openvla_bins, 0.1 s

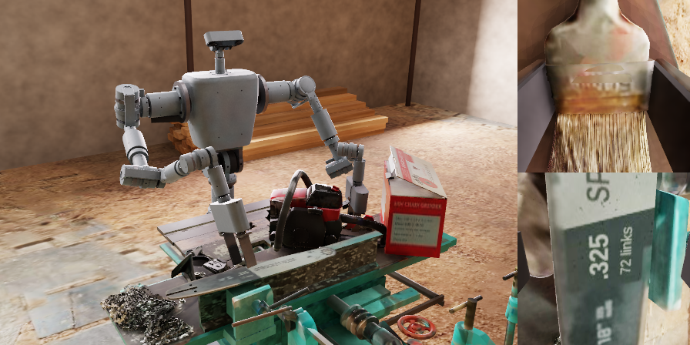R -43 246 1433, 30 95 7, 44 -7 -90, 88. L 368 204 2000, -2 92 40, -13 -40 91, 51. Camera 891, 0 -94 -34

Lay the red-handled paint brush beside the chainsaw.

132 137 127 127 129 127 254 128 129 128 128 128 128 192
